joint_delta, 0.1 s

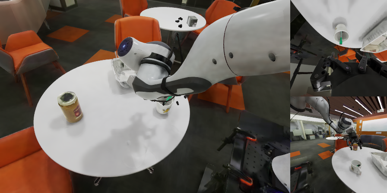R joints 47 52 -52 -99 1 118 114, 593 -93 210, -26 -60 -76, 91 -41 1, 86. Camera 410 472 707, 31 -63 -71, -86 -51 7

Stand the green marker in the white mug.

R507495496495487486502501
